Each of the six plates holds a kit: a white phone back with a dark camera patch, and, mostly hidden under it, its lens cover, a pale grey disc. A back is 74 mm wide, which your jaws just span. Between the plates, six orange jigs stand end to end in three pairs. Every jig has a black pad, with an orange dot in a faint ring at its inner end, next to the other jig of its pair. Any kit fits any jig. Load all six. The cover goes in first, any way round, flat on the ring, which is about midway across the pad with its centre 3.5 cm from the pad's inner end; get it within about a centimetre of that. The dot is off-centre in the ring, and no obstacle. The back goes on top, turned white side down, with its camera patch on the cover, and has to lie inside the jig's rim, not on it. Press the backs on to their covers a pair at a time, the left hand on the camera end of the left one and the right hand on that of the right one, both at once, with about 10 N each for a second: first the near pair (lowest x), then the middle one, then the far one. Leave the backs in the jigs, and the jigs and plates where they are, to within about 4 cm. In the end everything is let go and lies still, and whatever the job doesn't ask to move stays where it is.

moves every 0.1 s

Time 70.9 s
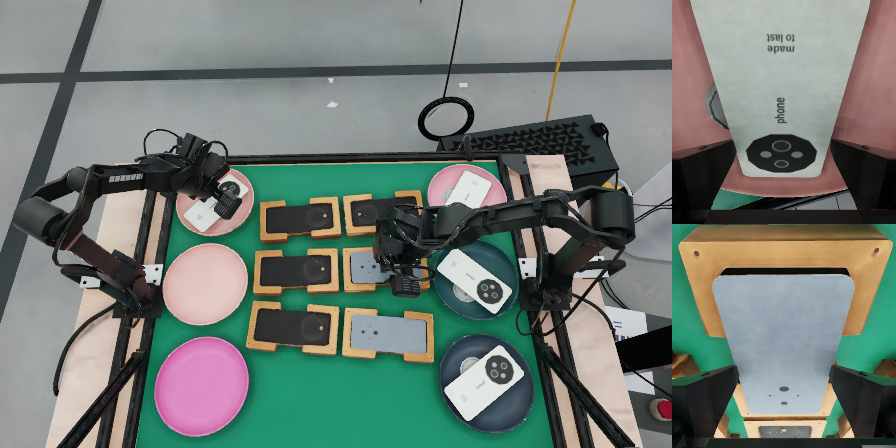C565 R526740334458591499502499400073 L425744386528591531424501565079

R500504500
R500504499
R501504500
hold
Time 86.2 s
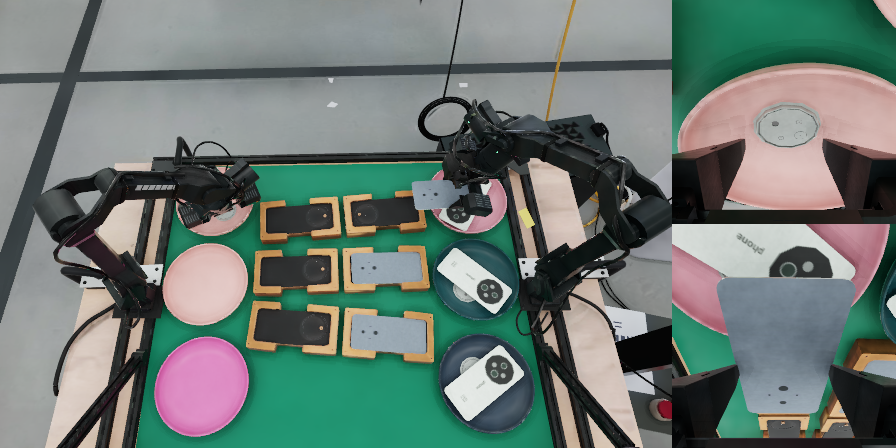C565 R564724374458591496507499400073 L426743377484591537409501458065

L500505500
L499505500
L499504500
L500503499
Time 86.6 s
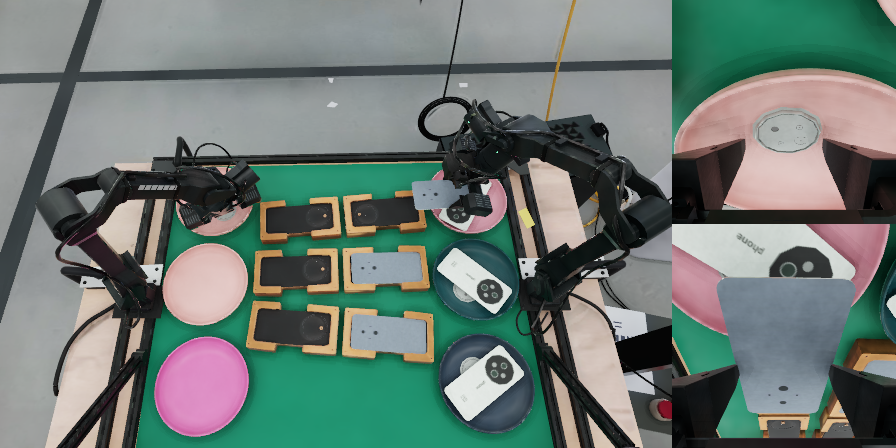C565 R564724374458591496507499400073 L426745377484591537409501458065

L500504499
L500504500
L499503500
L500500500
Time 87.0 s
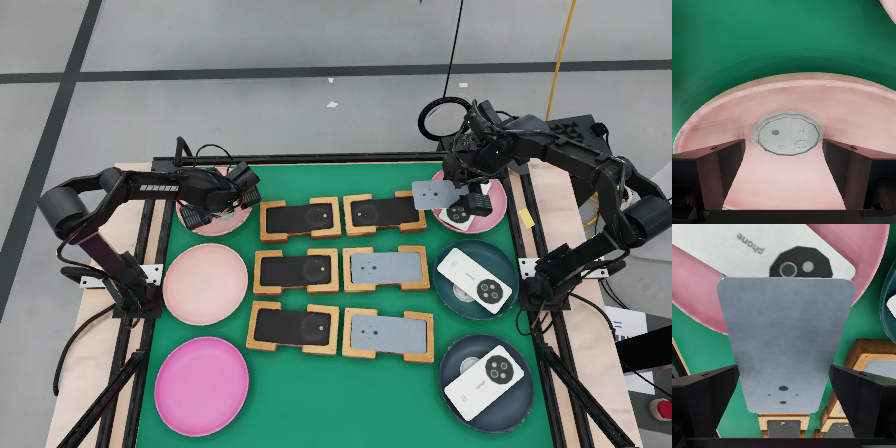C565 R564724374458591496507499400073 L426745377484591538409501458065

L500500500
hold
hold
L500501500500500500460
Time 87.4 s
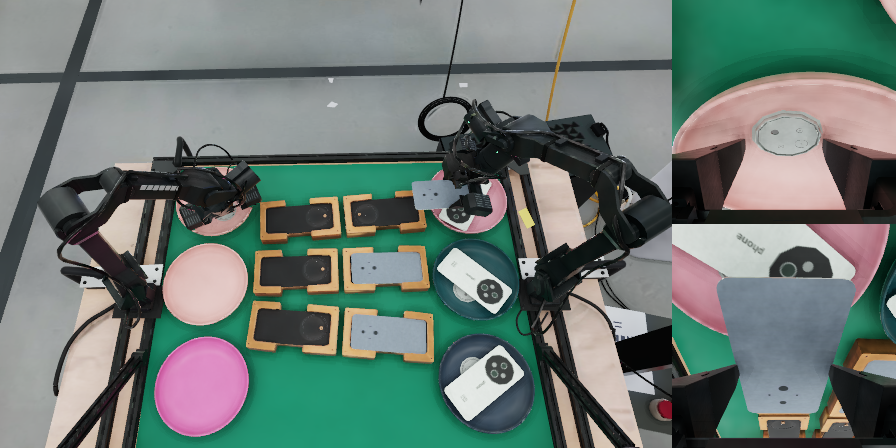C565 R564724374458591496507499400073 L426746377483591538409501458059

L500501500500500500460
L500500500500500500460
L500500500500500500460
L500500500500500500460
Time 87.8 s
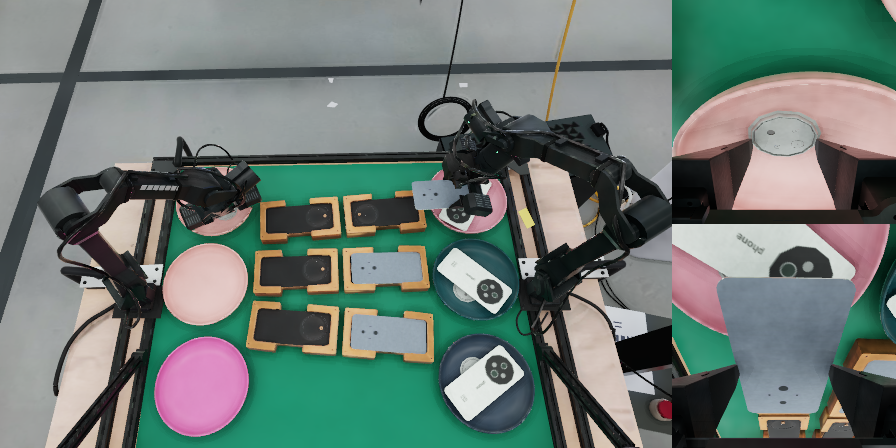C565 R564724374458591496507499400073 L426746377483591538409501458052

L500500500500500500460
L500489500
L500478500
L501471500
L500472500
